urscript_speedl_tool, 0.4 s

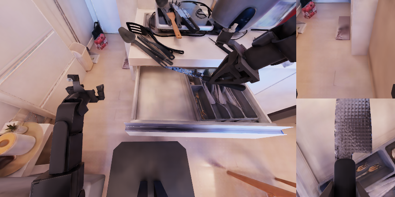R 222 235 213, -38 91 15, 50 7 87, 22. L -279 386 293, -3 37 93, 100 1 2, 99. Base. Camera 282, 1 86 50, 100 -1 0

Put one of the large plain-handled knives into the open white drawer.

speedl(in_tool([-0.024, -0.053, 0.109, -0.05, -0.12, 0.18]), a=5) # right
rq_move(255) # right
speedl(in_tool([0.000, 0.000, 0.000, 0.00, 0.00, 0.00]), a=5) # left
rq_move(2) # left
set_base([0.000, 0.000, 0.000])
